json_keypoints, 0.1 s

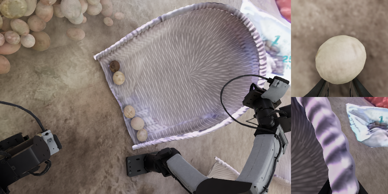R 240 -600 307, 70 -57 -43, -41 -82 41, 21. L 113 89 15, 20 -48 -85, -92 -40 1, 25. Camera 156 194 721, 10 -58 -80, -9 -81 58
{"right": {"points": [156.4, -532.0, 358.6, 248.9, -583.4, 298.4, 231.9, -617.1, 315.2]}, "left": {"points": [88.4, 146.9, 117.2, 92.4, 80.2, 15.0, 133.5, 98.3, 14.6]}}

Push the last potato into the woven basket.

{"right": {"points": [153.6, -527.7, 360.6, 241.7, -588.0, 304.8, 233.4, -604.3, 312.9]}, "left": {"points": [96.4, 128.2, 119.6, 102.8, 59.8, 18.7, 143.3, 78.0, 18.7]}}
